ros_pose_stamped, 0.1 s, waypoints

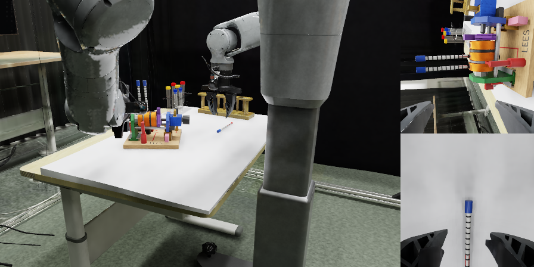R 294 -355 66, 0 2 -100, 100 -7 0, 43. L 433 7 153, 39 -88 -26, -12 23 -97, 59. Camera -139 736 389, 41 -85 -32, -90 -43 0
right_pose: {position: {x: 0.2936, y: -0.3550, z: 0.0656}, orientation: {x: -0.730, y: -0.683, z: -0.007, w: 0.008}}
right_gripper: {position: 0.0426}
left_pose: {position: {x: 0.4334, y: 0.0067, z: 0.1530}, orientation: {x: -0.171, y: 0.775, z: -0.596, w: 0.120}}
left_gripper: {position: 0.0590}

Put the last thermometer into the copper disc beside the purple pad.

right_pose: {position: {x: 0.2936, y: -0.3550, z: 0.0596}, orientation: {x: -0.732, y: -0.682, z: -0.010, w: 0.008}}
right_gripper: {position: 0.0274}
left_pose: {position: {x: 0.4333, y: 0.0074, z: 0.1532}, orientation: {x: -0.170, y: 0.775, z: -0.597, w: 0.117}}
left_gripper: {position: 0.0603}
